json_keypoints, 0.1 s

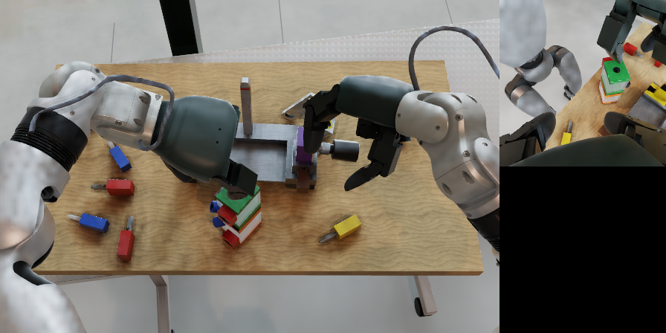R 295 -67 245, -48 53 -70, 76 64 -4, 51, tips -29 46 125, -27 105 123, -53 37 50. L 279 70 219, -11 0 -99, -39 -92 4, 47, tips 21 52 121, 23 107 118, 49 35 46. Camera 1 3 803, 46 3 -89, 1 -100 -3
{"right": {"points": [352.1, -130.0, 329.3, 267.7, -89.4, 246.3, 322.0, -43.7, 243.8], "thumb": [-28.6, 46.3, 125.2], "index": [-27.0, 104.6, 122.7], "middle": [-52.5, 37.0, 50.2]}, "left": {"points": [292.2, 70.3, 338.6, 266.4, 39.1, 220.8, 292.3, 100.7, 217.8], "thumb": [21.4, 52.3, 120.7], "index": [23.0, 106.6, 118.2], "middle": [49.1, 34.7, 46.5]}}

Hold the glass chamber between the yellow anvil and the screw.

{"right": {"points": [362.4, -67.4, 318.3, 273.5, -37.3, 234.0, 327.8, 18.1, 232.3], "thumb": [-28.5, 46.6, 125.2]}, "left": {"points": [304.8, 110.1, 349.8, 272.5, 62.7, 238.1, 281.5, 135.0, 229.0], "thumb": [21.3, 52.6, 120.6], "index": [22.9, 106.2, 118.1]}}
